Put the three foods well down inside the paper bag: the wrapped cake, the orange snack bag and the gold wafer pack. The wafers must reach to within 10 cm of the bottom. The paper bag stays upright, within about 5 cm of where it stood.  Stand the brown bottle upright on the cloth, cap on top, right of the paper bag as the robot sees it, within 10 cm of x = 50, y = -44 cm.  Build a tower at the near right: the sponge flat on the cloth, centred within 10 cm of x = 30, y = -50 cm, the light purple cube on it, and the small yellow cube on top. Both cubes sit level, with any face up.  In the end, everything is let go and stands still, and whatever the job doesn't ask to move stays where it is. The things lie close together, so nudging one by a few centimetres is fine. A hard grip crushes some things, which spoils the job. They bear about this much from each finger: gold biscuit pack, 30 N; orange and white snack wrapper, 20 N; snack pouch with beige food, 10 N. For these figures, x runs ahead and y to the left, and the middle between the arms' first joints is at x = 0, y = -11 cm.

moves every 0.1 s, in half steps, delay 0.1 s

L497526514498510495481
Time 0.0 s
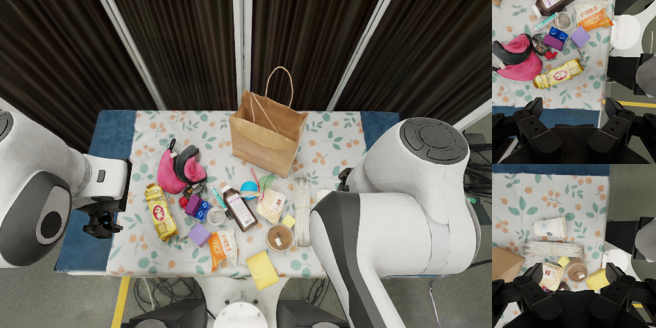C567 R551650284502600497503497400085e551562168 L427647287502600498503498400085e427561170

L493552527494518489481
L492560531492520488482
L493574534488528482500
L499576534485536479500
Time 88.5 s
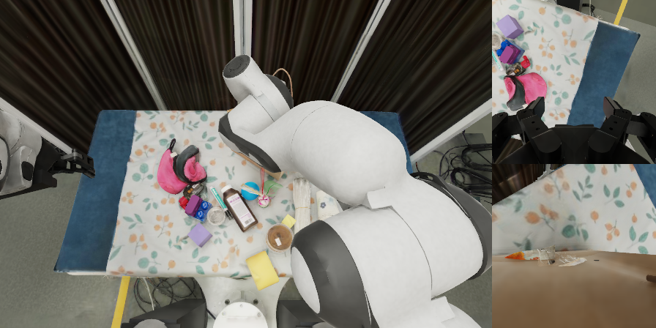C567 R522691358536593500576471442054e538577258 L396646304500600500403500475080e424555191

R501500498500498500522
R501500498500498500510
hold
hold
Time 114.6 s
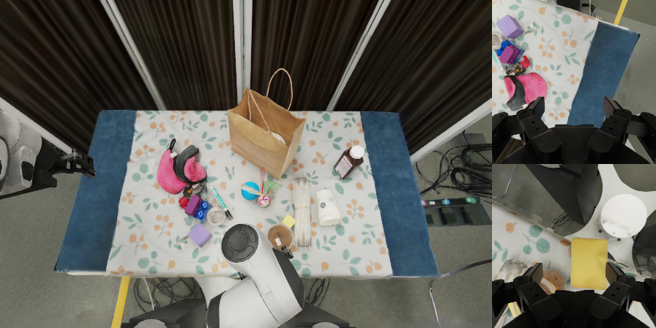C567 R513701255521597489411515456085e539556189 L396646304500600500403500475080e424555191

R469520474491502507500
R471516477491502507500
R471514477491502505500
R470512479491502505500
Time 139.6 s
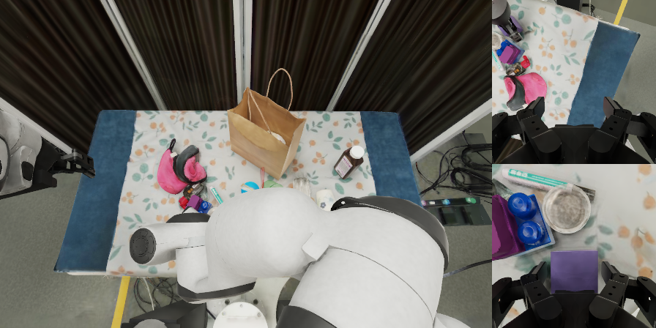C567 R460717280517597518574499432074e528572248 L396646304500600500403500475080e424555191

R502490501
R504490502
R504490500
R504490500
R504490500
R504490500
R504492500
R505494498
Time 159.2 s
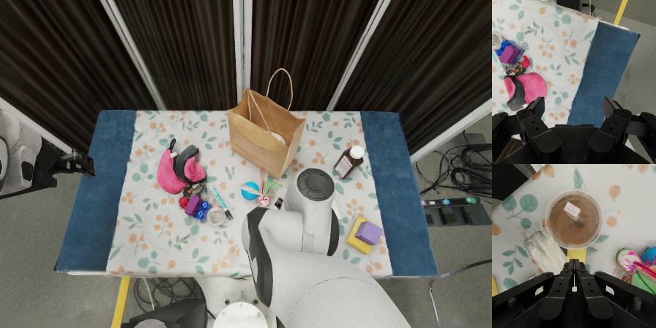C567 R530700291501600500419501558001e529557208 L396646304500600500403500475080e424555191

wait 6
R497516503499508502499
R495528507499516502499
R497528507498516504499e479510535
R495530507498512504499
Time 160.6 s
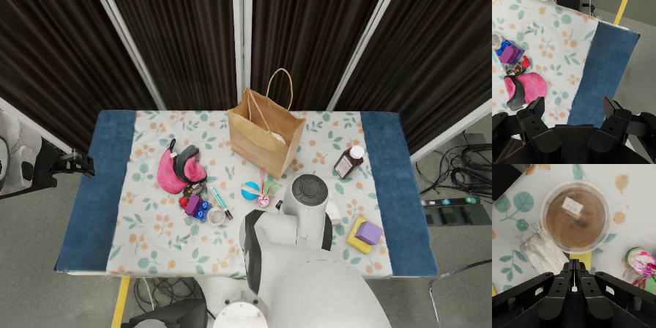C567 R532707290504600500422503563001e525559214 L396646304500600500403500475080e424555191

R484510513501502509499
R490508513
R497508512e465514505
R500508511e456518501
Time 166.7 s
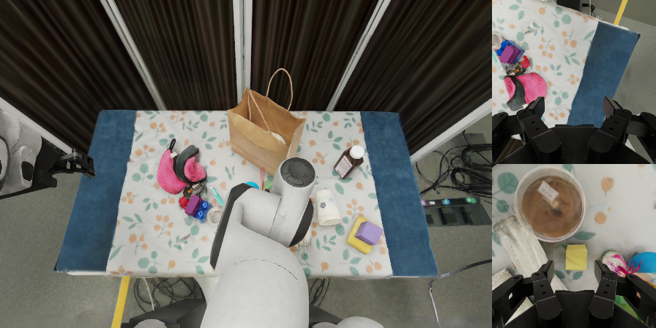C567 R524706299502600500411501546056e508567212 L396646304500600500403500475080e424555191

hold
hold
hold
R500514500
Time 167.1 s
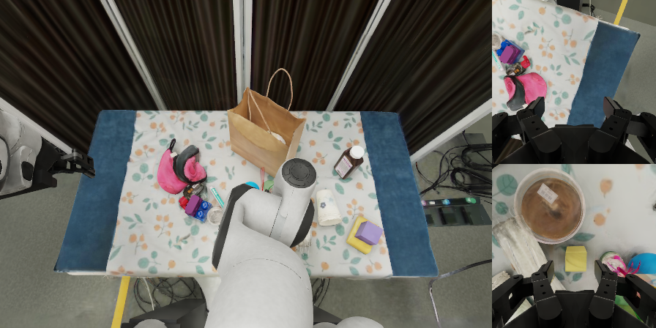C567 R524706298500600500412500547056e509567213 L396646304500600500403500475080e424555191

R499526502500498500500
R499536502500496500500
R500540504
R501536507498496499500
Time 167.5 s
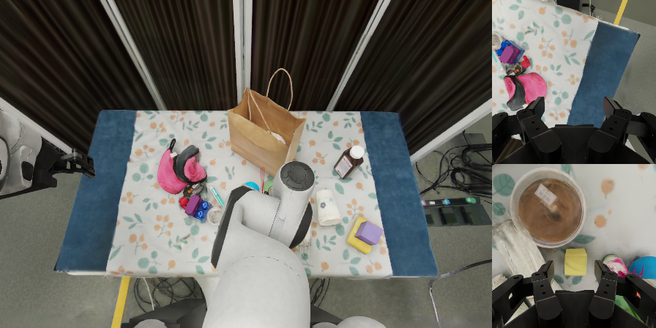C567 R523709297501600500411501546056e509567214 L396646304500600500403500475080e424555191

R501524509
R499522513
R498522514500496500500
R498526514
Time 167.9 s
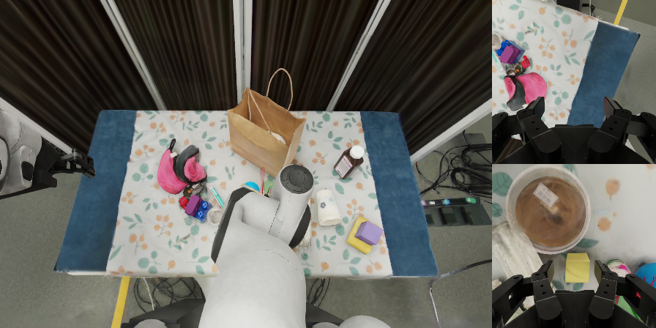C567 R523712297500600499411501545056e508568217 L396646304500600500403500475080e424555191

R500528515
R503526514
R505522515
R507518514
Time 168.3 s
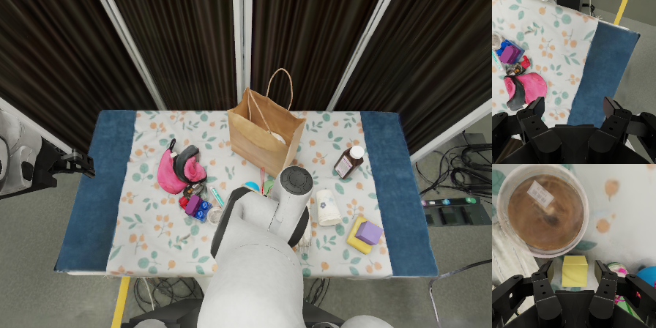C567 R522714297499600499410499544056e508568219 L396646304500600500403500475080e424555191

R507516514
R507514514
R507514514
R510514513
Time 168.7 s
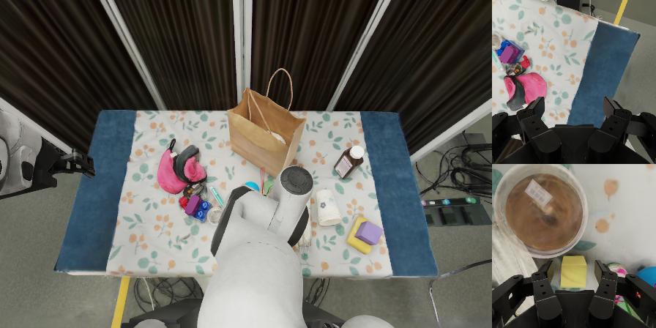C567 R522714297498600500410499544056e508569219 L396646304500600500403500475080e424555191

R513512510500498494500
R513510505500498494500
R508508501
R503504499
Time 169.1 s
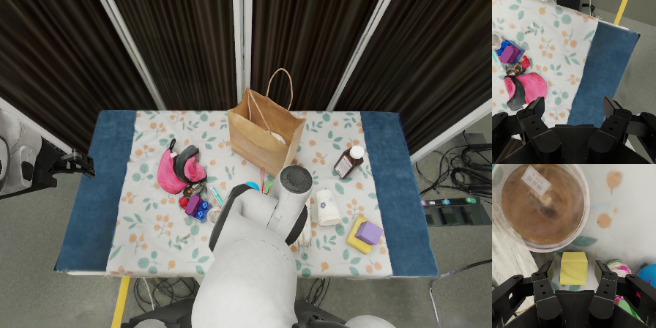C567 R523716299500600500410500543056e506570220 L396646304500600500403500475080e424555191

hold
R496498498
R494496498
R494496498
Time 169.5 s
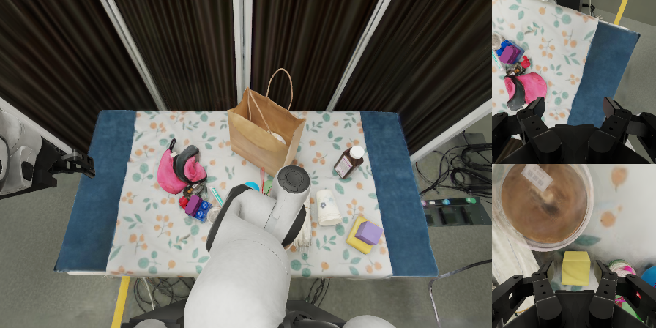C567 R524716299502600500410502543056e504572220 L396646304500600500403500475080e424555191

R496496498
R496496498
R497496497
R497496497
R497496497
R497496497499500502460
R497496497499500502460
R497496497499500502460
R497498497499500502461
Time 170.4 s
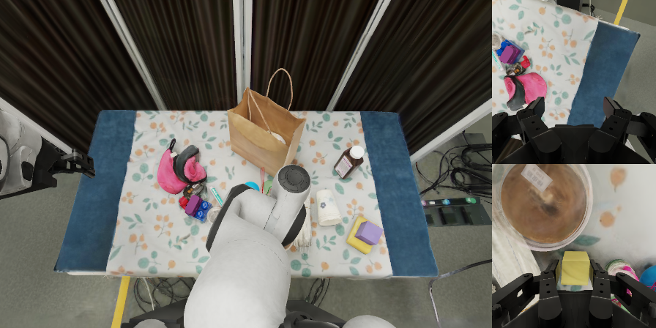C567 R524716299501600500410501543035e504572220 L396646304500600500403500475080e424555191

R497498497499500502470
R497498497499500502470
R499498497499500502470
hold
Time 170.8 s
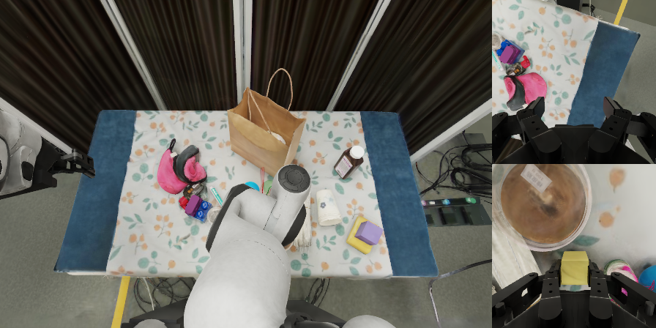C567 R523716299501600500410501543030e504572220 L396646304500600500403500475080e424555191

hold
hold
R503500497
R503454497
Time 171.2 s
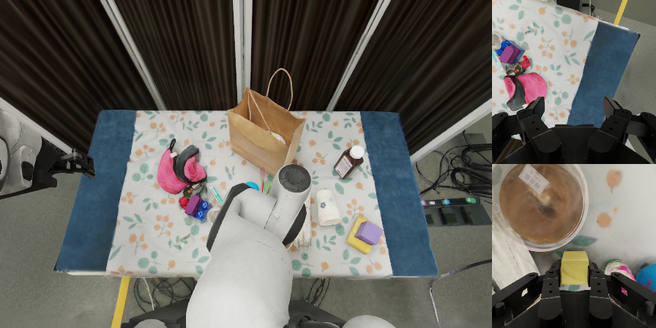C567 R523716299500600500410500543030e505571219 L396646304500600500403500475080e424555191

R505404498
R531376489500504500490
R549370477501506503490
R570406466499506502490e533474410
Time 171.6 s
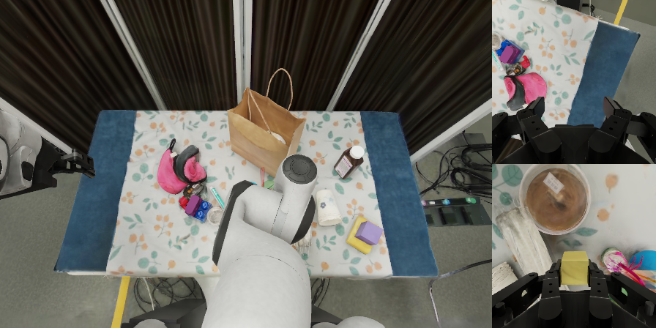C567 R526703300501600500410501543030e509567212 L396646304500600500403500475080e424555191

R587440467500506500490e511492435
R595462474502504494490
R581472488504502491490
R583472493505500489490
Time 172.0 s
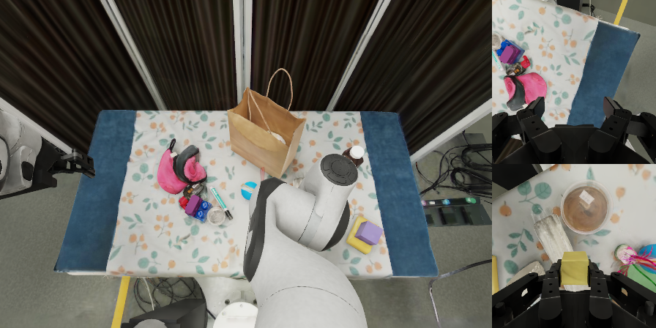C567 R537695293495600498412497547030e516562204 L396646304500600500403500475080e424555191

R587470495505500487490
R598470493504500484490
R586470496504500484490
R590470496504500484490
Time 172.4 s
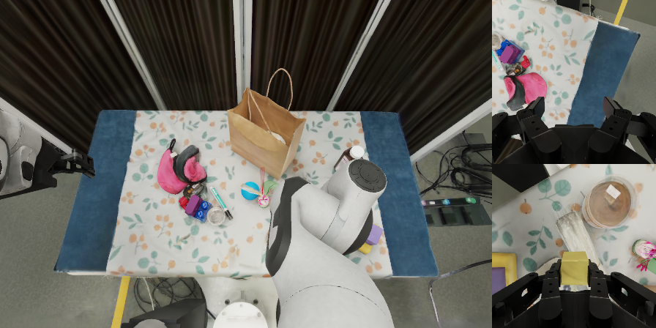C567 R548695290494600497413496549030e518561204 L396646304500600500403500475080e424555191

R597468496504500484490
R610468495506500485490
R596468498505500487490
R598468497503502486490
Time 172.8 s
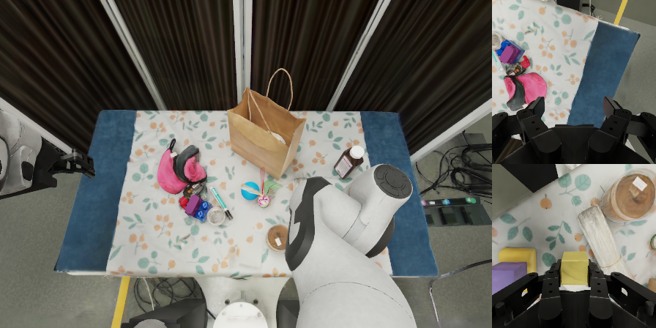C567 R559694287494600498413496550030e519561205 L396646304500600500403500475080e424555191

R601468496503502486490
R606468496503502486490
R592468497503500486490
R585470498503500486490
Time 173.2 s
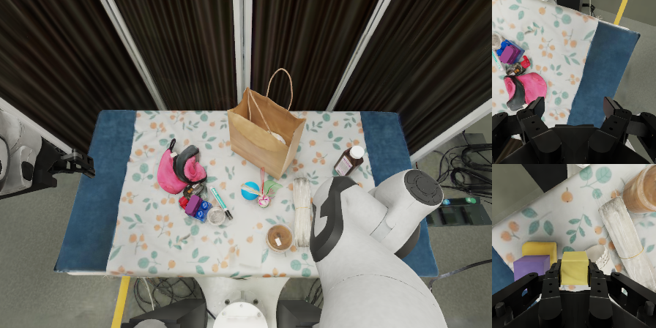C567 R571693284495600498415497552030e520560207 L396646304500600500403500475080e424555191

R575472501503498488490
R569472505503498488490
R564474507503498488490
R556474510505498489490
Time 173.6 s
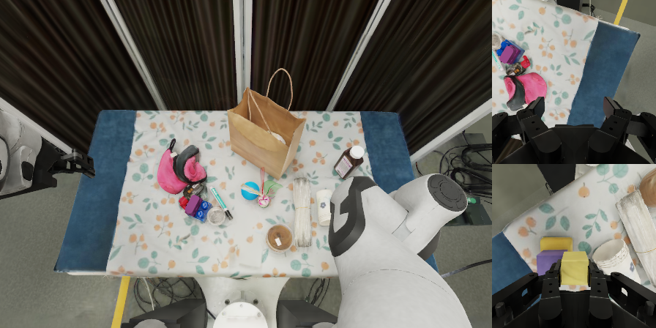C567 R579692282496600498415498553030e521560209 L396646304500600500403500475080e424555191

R549476512505498489490
R546476515504498491490
R544478514504498491490
R543478516504498491490e488506513
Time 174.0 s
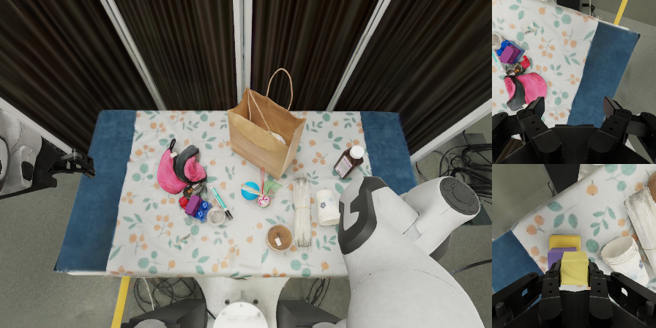C567 R583692280496600498415498553030e522560210 L396646304500600500403500475080e424555191

R543478516504498491490e488506513
R538478518504498491490
R532478522504498491490
R524478525504496491490
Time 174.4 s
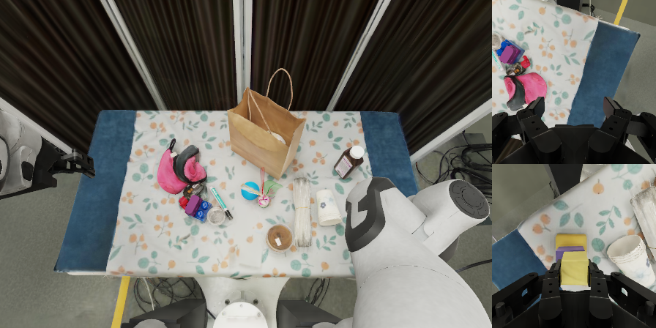C567 R586692279496600498415498553030e522560211 L396646304500600500403500475080e424555191

R522478526504496491490
R522478526504496491490
R522478526504498491490
R519480523502498490490
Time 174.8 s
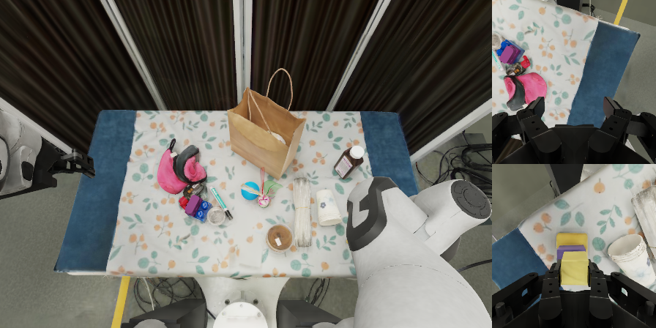C567 R587691280497600499415498553030e522560212 L396646304500600500403500475080e424555191

R515484515501498492490
R510490506500498494490
R507494499
R504498495
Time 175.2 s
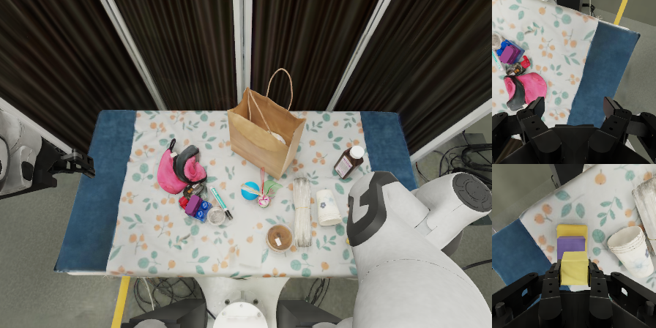C567 R589689283499600500414499552030e522560212 L396646304500600500403500475080e424555191

R502498494
R500498494
R500500494
R499502493
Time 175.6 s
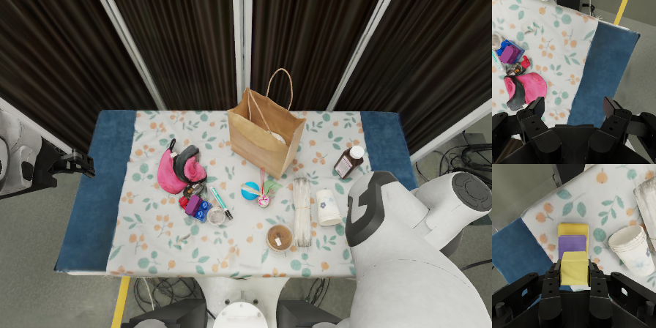C567 R589689283500600500414500551030e521560212 L396646304500600500403500475080e424555191

R499502493
R498504495
R497502497
hold
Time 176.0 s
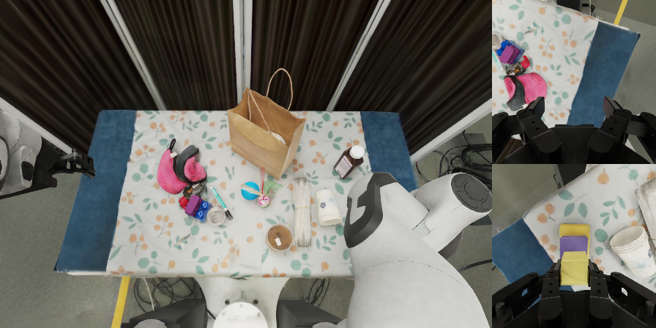C567 R589689282501600500414501551030e521560212 L396646304500600500403500475080e424555191

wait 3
R497512501
R498522499
R498528499
R499526502
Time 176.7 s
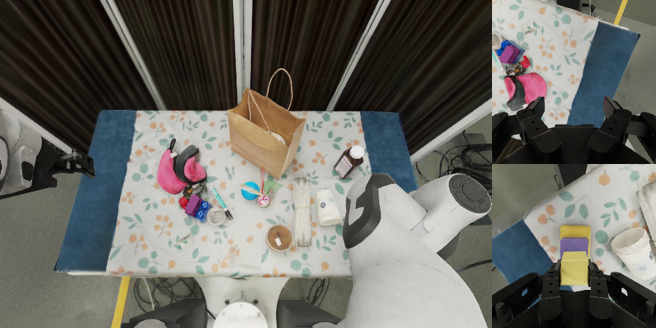C567 R589690282501600499414502551030e520561212 L396646304500600500403500475080e424555191

R498526504
R499528508502504505490
R498530510504504506490
R495534511503504508490
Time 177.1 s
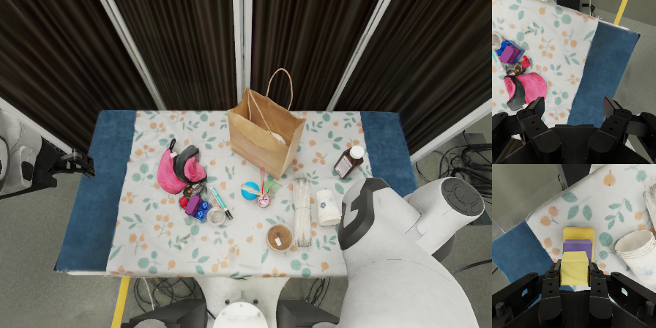C567 R590691280504600498414504551030e520561213 L396646304500600500403500475080e424555191

R493536512503504508490
R492532514503504510490
R492526514504502510490
R492520514504502510490
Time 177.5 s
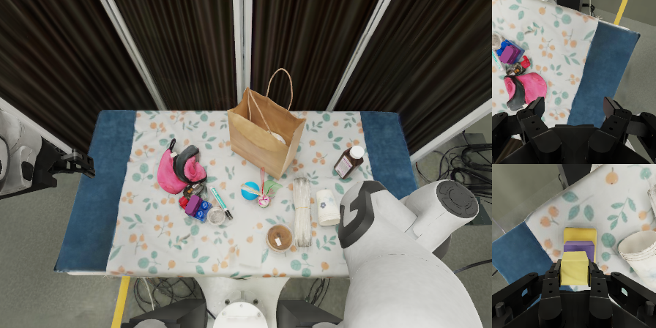C567 R590694280504600498415505552030e522560214 L396646304500600500403500475080e424555191

R494518515505502509490
R494516515503502508490
R494516515503502508490
R493516512503502510490
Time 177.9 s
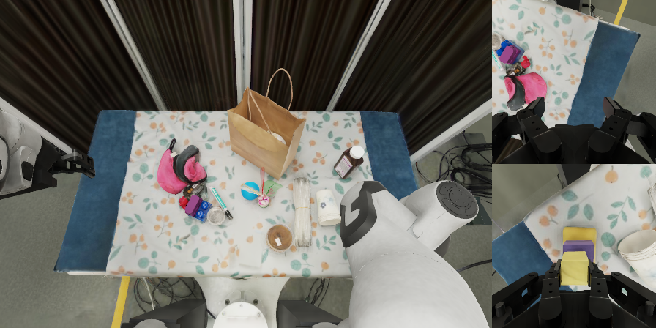C567 R590695280504600499415504552030e524560215 L396646304500600500403500475080e424555191

R491514511501500509490
R492510510501500507490
R494504510
R497498507
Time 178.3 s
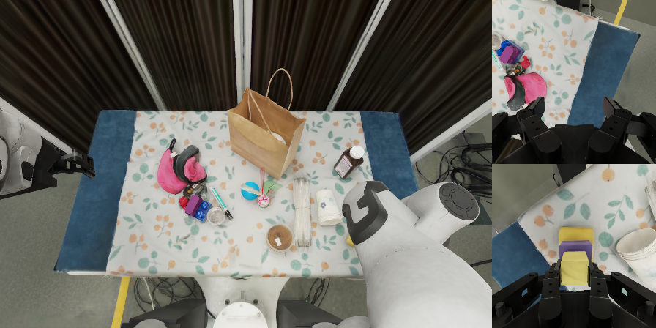C567 R589697281501600500415501553030e528558216 L396646304500600500403500475080e424555191

R499496502
R501496498
R502496494
R502496494
